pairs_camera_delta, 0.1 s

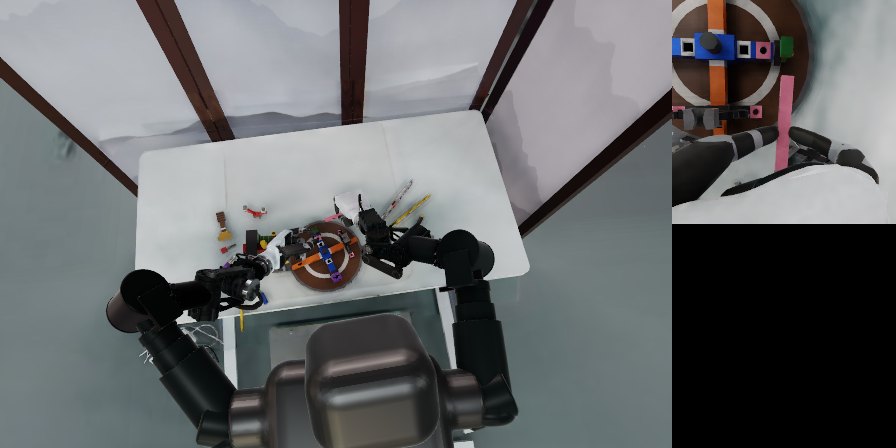R 8 -27 1222, -31 38 87, -44 -87 23, 8, tips -28 137 180, -34 163 189, -34 130 137, -57 133 135, -75 133 133. L -53 33 1090, 95 -31 4, -22 -58 79, 24, tips 47 129 181, 54 169 189, 48 129 136, 70 130 131, 89 132 128. Camera 1244, -2 -36 -93

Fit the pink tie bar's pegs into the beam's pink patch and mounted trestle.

R: position x=-12 y=+5 z=-3 rotation rx=+0.0 ry=+0.2 rz=+0.4 grip=-8 thumb thumb_x=+0 thumb_y=+0 thumb_z=+0 index index_x=+0 index_y=+0 index_z=+0 | L: position x=+0 y=+0 z=+0 rotation rx=+0.1 ry=+0.0 rz=-0.1 grip=+3 thumb thumb_x=+0 thumb_y=+0 thumb_z=+0 index index_x=+0 index_y=+0 index_z=+0 ring ring_x=+0 ring_y=+0 ring_z=+0
